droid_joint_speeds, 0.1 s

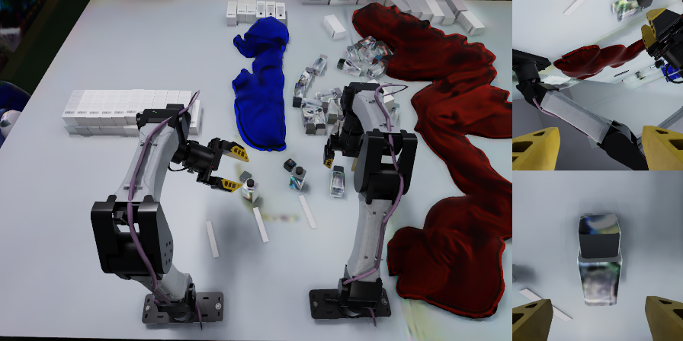R joints -5 131 112 -88 -1 5, 375 -240 79, -28 5 -96, -18 -98 0, 64. L joints -2 93 81 -84 60 -59, 264 59 243, -8 -86 -50, 89 -28 35, 56. Camera -109 31 867, 52 -1 -86, -2 -100 0

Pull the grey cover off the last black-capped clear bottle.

[0.00, -0.12, -0.67, 0.53, 0.00, 0.00, 0.33, 0.00, 0.00, 0.00, 0.00, 0.00, 0.00, 0.39]
